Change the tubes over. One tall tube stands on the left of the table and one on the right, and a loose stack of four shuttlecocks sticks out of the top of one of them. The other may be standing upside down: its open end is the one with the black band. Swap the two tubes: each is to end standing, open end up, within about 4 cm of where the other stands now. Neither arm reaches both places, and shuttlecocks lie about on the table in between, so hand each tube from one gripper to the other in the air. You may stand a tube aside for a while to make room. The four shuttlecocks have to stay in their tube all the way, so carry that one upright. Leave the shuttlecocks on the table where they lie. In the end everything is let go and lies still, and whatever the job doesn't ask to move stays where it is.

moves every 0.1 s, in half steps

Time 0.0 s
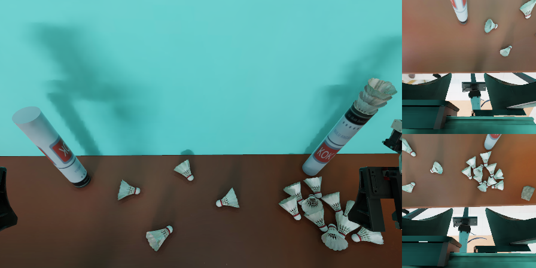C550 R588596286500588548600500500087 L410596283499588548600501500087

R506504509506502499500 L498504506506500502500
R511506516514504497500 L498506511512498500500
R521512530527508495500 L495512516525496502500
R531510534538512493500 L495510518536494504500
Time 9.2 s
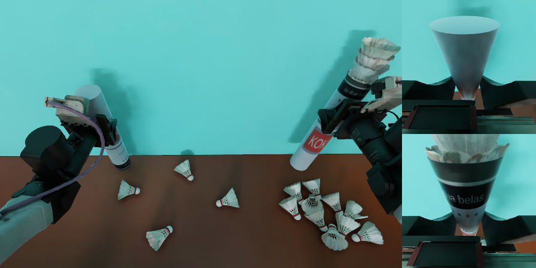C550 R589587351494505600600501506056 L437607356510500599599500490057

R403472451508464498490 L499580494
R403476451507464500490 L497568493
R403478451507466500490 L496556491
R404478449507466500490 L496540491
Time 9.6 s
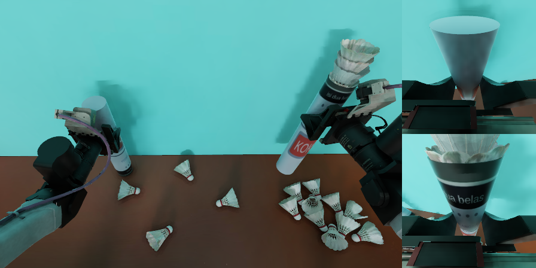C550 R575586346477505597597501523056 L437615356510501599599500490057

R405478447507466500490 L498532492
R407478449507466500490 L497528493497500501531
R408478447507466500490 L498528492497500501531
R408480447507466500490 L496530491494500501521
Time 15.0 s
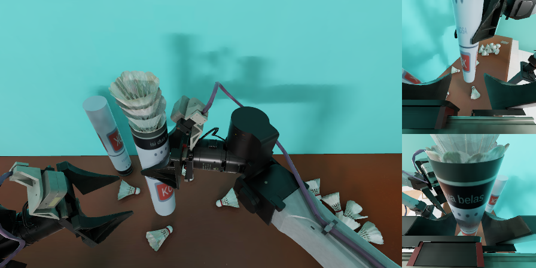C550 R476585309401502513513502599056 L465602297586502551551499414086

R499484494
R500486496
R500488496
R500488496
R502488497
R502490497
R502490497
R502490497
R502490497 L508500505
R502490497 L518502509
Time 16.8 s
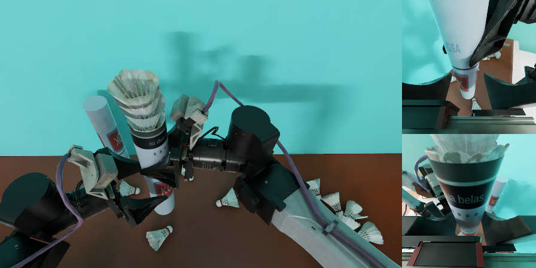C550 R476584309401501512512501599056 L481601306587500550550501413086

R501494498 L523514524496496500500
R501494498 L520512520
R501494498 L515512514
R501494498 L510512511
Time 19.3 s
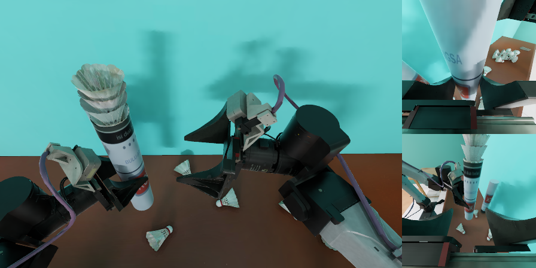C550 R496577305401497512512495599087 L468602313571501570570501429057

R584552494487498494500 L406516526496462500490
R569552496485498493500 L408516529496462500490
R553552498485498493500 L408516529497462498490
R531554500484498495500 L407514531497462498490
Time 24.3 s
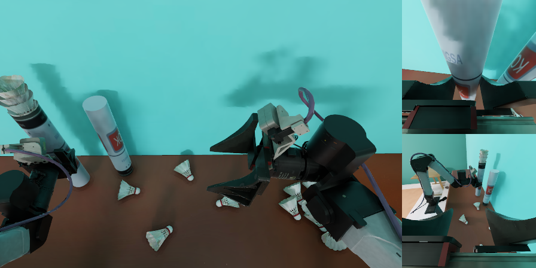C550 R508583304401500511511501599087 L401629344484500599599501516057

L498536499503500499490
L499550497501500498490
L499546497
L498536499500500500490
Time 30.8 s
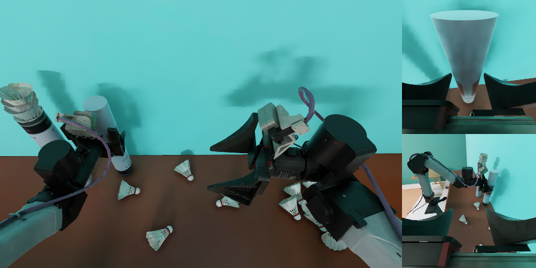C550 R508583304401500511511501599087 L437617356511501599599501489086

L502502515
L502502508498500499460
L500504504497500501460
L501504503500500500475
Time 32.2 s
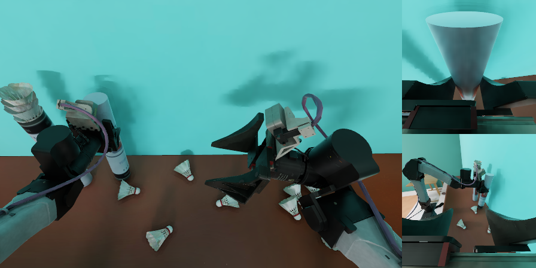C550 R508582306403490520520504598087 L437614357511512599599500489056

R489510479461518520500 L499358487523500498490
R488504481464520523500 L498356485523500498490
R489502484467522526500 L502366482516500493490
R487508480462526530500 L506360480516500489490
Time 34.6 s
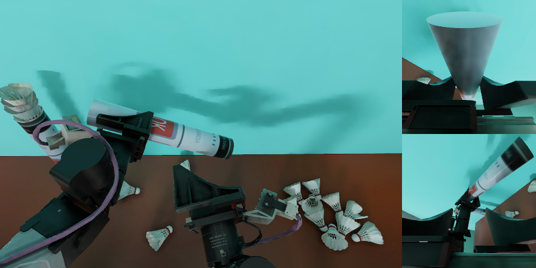C550 R497585300483490598518598513087 L472587336503503600533406502057

R505498503481526530500 L504470464504492453490
R505494508485520528500 L499470468505492458490
R502498511488516523500 L496470469505492463490
R497498512489512521500 L500474469505494465490
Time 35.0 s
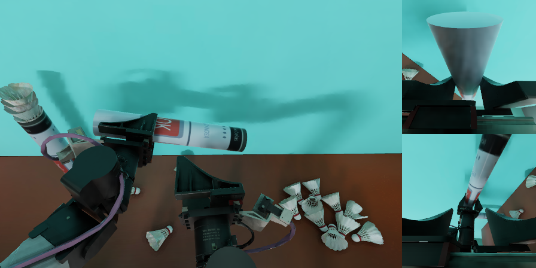C550 R497584303495498600507600502087 L476587334501504600516401503057

R496500507492508516500 L495474473505494473490
R497498508495506511500 L489476476505494477490
R499498509498502506500 L486474477506496483490
R497502512 L488476478505496484490
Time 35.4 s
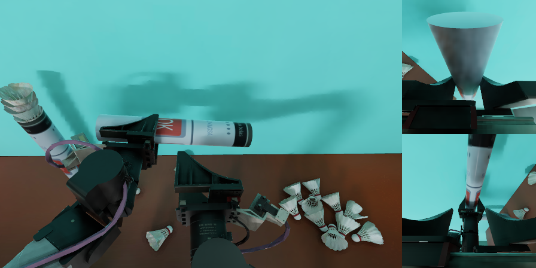C550 R497584304498500600501600500087 L477587333500504600508400504057

R496504514 L491476477507498485490
R497502512 L489474479506498487490
R498500506 L487476480506498490490
R494500501 L486476481505498492490
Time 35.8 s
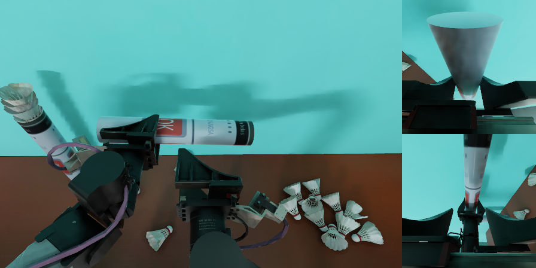C550 R497584306499500600501600500087 L477586332500504600505400504057

R496502500 L487476480505498492490
R496502500 L487476480506498494490
R496502500 L487476480506498494490
R496502500 L486476481506498494490
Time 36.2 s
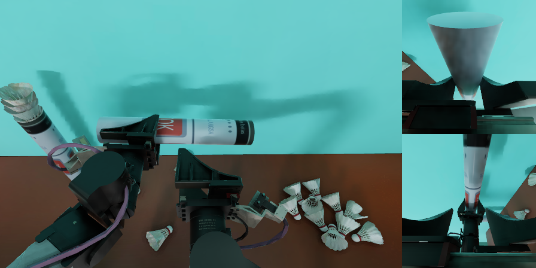C550 R497584306499500600501600500087 L477586332499504600504400504057

R496502500 L486476481506498494490
R496502500 L486476481506500494490
R496502500 L486476481506500494490
R496502500 L486476481506500494490
L486476481506500494490
L486476481506500494490
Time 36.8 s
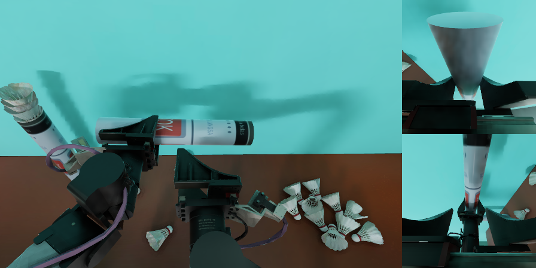C550 R496584306498500600501600500087 L477586331499503600504400503057

L488476485506500494490
L494484491
L497498498
L499508502
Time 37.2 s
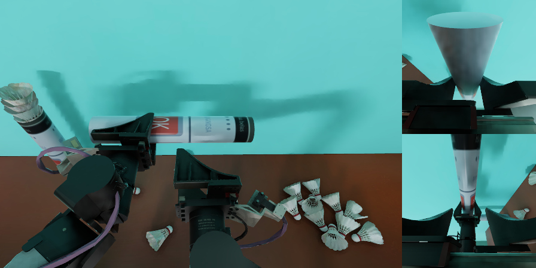C550 R496584306497500600501600500087 L476583330499501600501400501057

L499508502
L499506502
L499506502
L499506502
L501504503
L499504502
L499504502
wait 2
R501500510
R501500522
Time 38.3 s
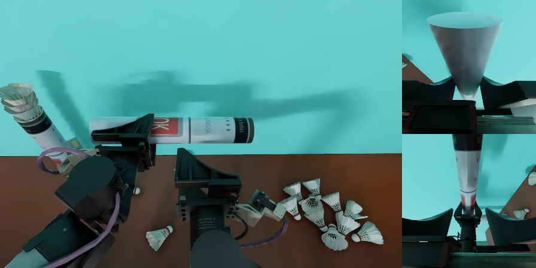C550 R497584307498500600501600500087 L476583330499501600501400501057

R498498544
R494500558
R491500563
R489500562
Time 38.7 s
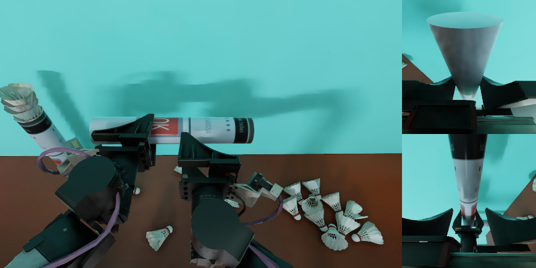C550 R498584317500501600501600499087 L476583330499501600501400501057

R486498555
R487498551
R488498542
R488500537
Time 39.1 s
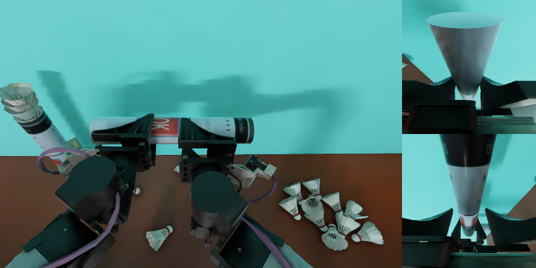C550 R497584326499501600501600499087 L476583330499501600501400501057

R489500529
R490500524
R492500516
R493500512
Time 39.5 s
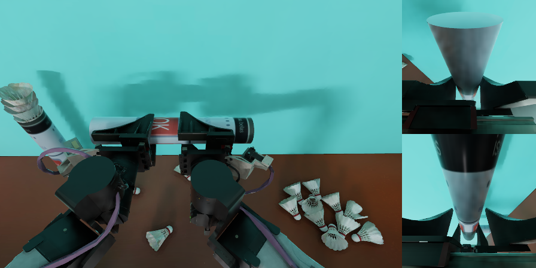C550 R497584330498501600501600499087 L476583330499501600501400501057

R493500507500498500460
R492502505500498500460
R493502503500498500475
R494502501500500500487
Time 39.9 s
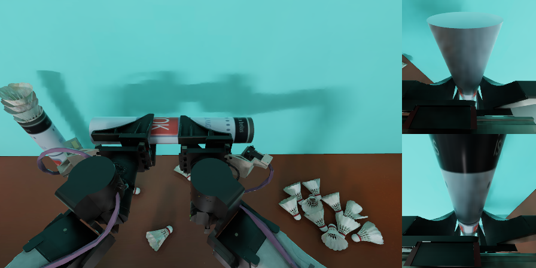C550 R496584330498501600501600499058 L476583330499501600501400501057

R494502501500500500487
R494502501500500500487
R494502501 L502502501499500502531
R494502501 L502502501499500502531
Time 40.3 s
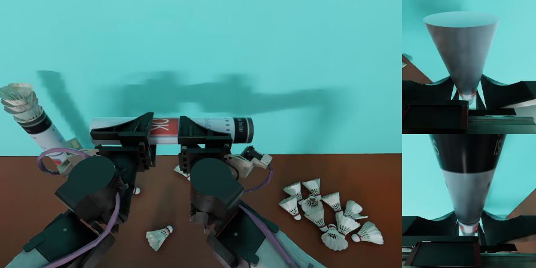C550 R496584330498501600502600499058 L476583330499501600501400501065

R496498502 L500502500499500502522
R499486497
R500480496504500505490
R500480496504500505490
R500480496504500505490
R500480496504500505490 L501502491
R500480496504500505490 L501502479
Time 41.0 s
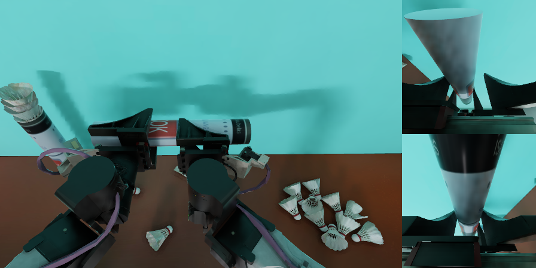C550 R496587331498503600503600497058 L475583329499501600501400501086

R508482498 L500502455
R516482501 L502500433
R534484502 L500500422
R553484505 L498504421
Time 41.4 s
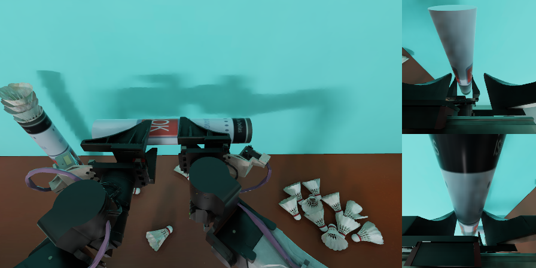C550 R497586332499502600503600498058 L477582318502500600500400500086

R577486506 L496510424498494503500
R590488500502498501490 L495514426496494502500
R592492501500496496490 L493514444496494502500
R587498501500496488490 L491512459498494503500
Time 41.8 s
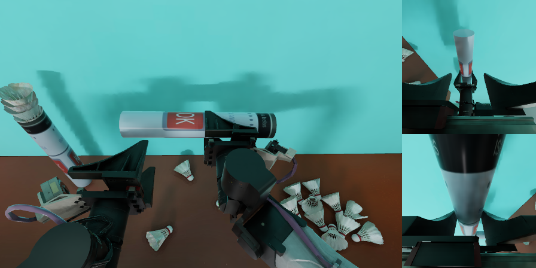C550 R512584335501501600503600499058 L477581307502499600499400499086

R583506503497496479490 L492514479498494503500
R581514504495496471490 L496518491495494504500
R579516505493498462490 L499518497495496504500
R578518504492498460490 L501516498497498505500
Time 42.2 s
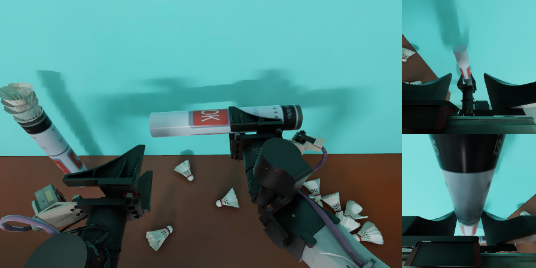C550 R526584339504503600516599496058 L476581305500499600499400499086

R579518502493498458490 L501514498
R579518502493498458490 L501514498
R581518504493498458490 L501514498
R579520502492498457490 L501512498
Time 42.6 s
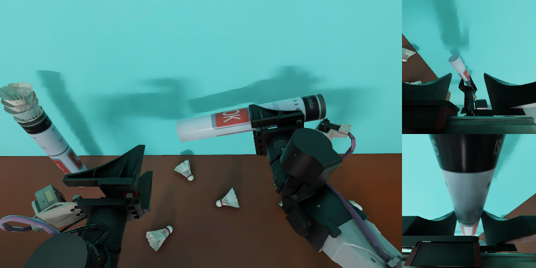C550 R540585342507505600536593493058 L476581305500499600499400499086

R579520502492498457490 L501512498
R577516501493498458490 L501510498
R579512502493498458490 L501508498
R579510502493500458490 L501508498
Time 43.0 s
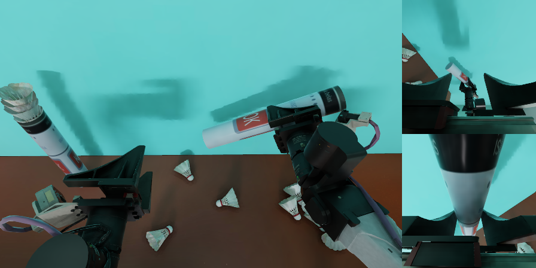C550 R554588346511508599554583488058 L476582305499500600500400500086

R576506503493498458490 L501508498
R575500505496498457490 L501508498
R575498509496498457490 L501508498
R575494512496498457490 L501508498
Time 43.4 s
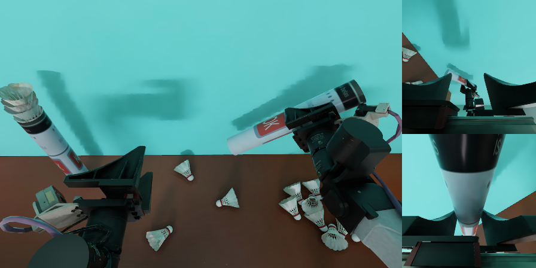C550 R569590348515508598569570483058 L476582305499500600500400500086

R575496516496500457490 L500506500
R575506519493500458490
R576514522493500458490
R576512522493498458490
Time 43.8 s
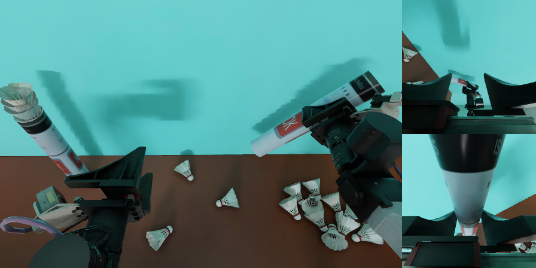C550 R582591351520508598581554479058 L476582305499500600501400500086

R576506522494498456490
R576502522496498457490
R576500522496500457490
R577502520496500457490
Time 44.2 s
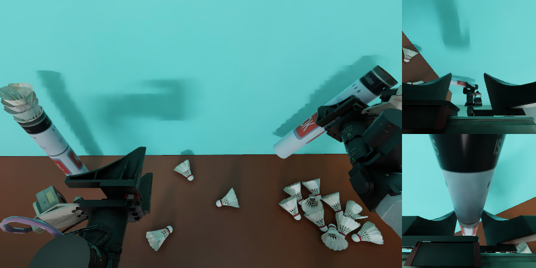C550 R596592354523506597590536476058 L476583305499500600501400500086

R579502521494500456490
R579504521494500456490
R579506521494500456490
R577510520494500456490
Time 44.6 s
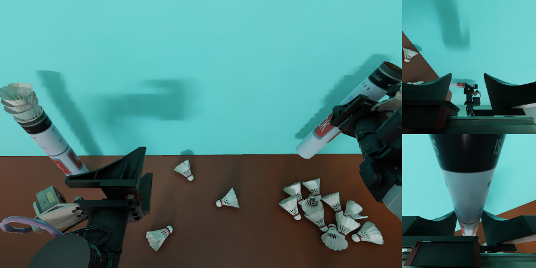C550 R610593358527504596595516473058 L476583305499500600501400500086

R565532517495500464490
R551550516496498469490
R528572508494498480490
R512592500491496487490
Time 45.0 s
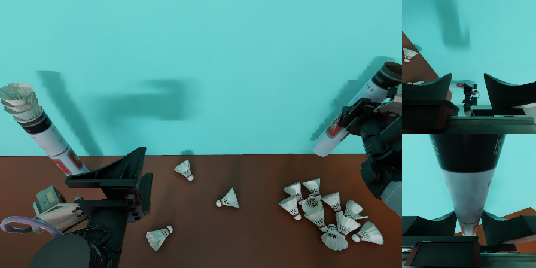C550 R618596361528497596596503472058 L476583305499500600501400500086

R502596497487496494490
R500596496487498499490
R502584494490498501490
R501574491491498499490
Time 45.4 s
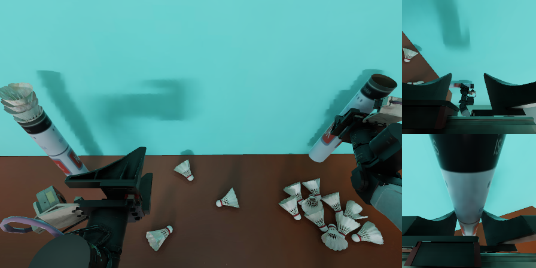C550 R618605361527498596596501473058 L476583305499500600501400500086

R501572491490498501490
R501568491490498501490
R503558492492498502490
R503556492492500502490
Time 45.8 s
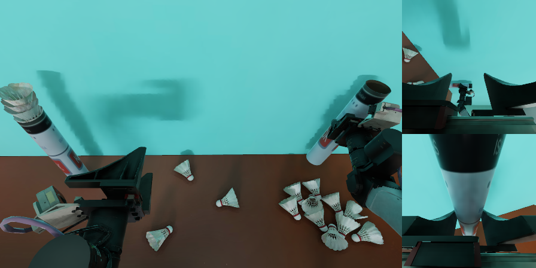C550 R618609361527498596596500473058 L476583305499500600501400500086

R503556492492500502490
R501558491492500502490
R502562489490500501490
R502556489490500501490
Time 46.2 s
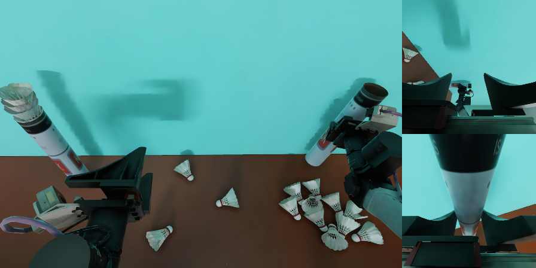C550 R618611361527498596596500473058 L476583305499500600501400500086

R502550489492500502490
R501542491492500502490
R502540489492500502490
R502540489492500502490
R502540489492500502490
R502540489492500502490
R502540489492500502490
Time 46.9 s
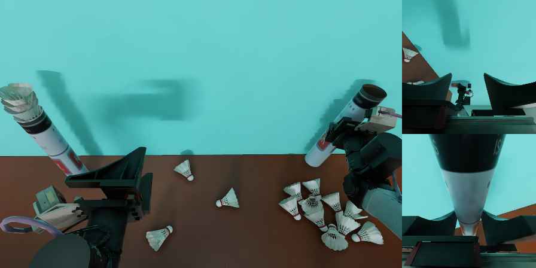C550 R618613361527498596596500473058 L476583305499500600501400500086

R502540489492500502490
R503532492493500500490
R500520496
R499508497
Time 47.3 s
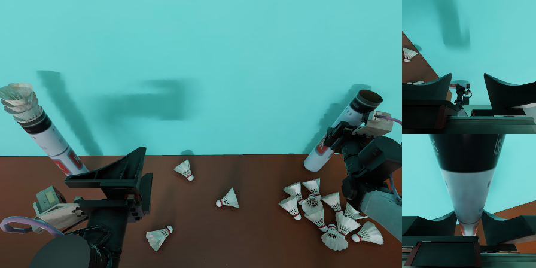C550 R619617360527502596596500473058 L476583305499500600501400500086

R498504499
hold
hold
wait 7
R500510500
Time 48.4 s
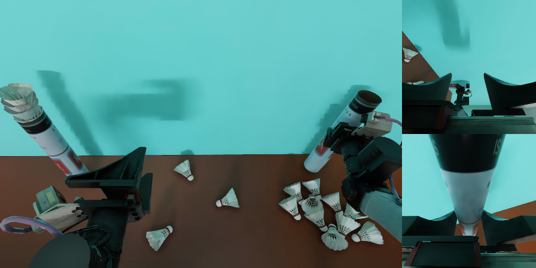C550 R618617360527502596596499473058 L476583305499500600501400500086

R500520500503500499490
R499538497504500498490
R499552497501500498490
R499554497500500500490
